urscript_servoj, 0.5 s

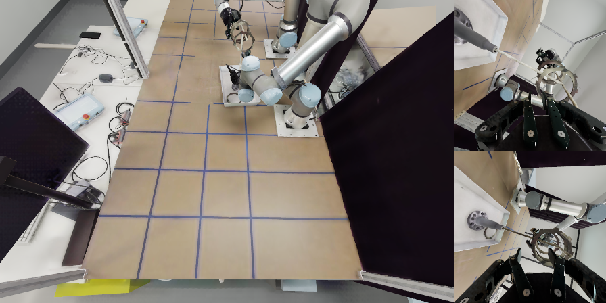R joints 85 -80 105 -48 -28 -264, 394 -37 298, -34 93 -18, -30 7 95, 64. L joints -60 -89 -124 -147 36 59, 319 154 298, -10 -99 0, 50 -5 87, 27. Camera 454 1085 914, -2 -47 -88, -100 -1 3
servoj([1.4814, -1.3929, 1.8284, -0.8419, -0.4827, -4.6077]) # right
rq_move(68) # right
servoj([-1.0500, -1.5539, -2.1615, -2.5604, 0.6326, 1.0381]) # left
rq_move(178) # left

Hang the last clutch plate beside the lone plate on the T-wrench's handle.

servoj([1.4482, -1.3847, 1.8210, -0.8196, -0.5132, -4.6343]) # right
rq_move(1) # right
servoj([-1.0491, -1.5554, -2.1615, -2.5587, 0.6335, 1.0386]) # left
